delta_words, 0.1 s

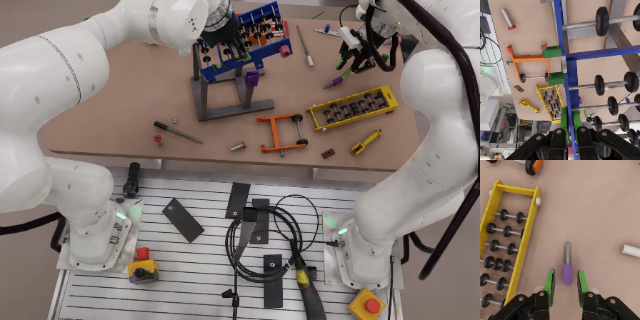R 350 940 734, -40 89 -20, -45 0 89, 30. L 22 742 626, 42 90 10, -21 -1 98, 5. Camera 1010, 1 92 40, 100 -1 0

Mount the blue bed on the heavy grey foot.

R right 0 L left 1 down 1 tipaway 0 close 5
